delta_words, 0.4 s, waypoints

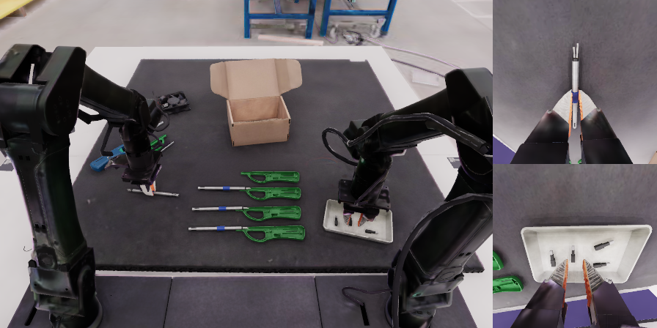R 244 592 442, 0 100 -1, 97 -1 -24, 24. L -250 606 548, 0 100 -2, 14 2 99, 9. Camera 623, 0 69 73, 100 1 0

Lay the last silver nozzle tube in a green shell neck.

R away 1 tipaway 0 close 1 L right 7 up 37 away 3 cw 11 close 9
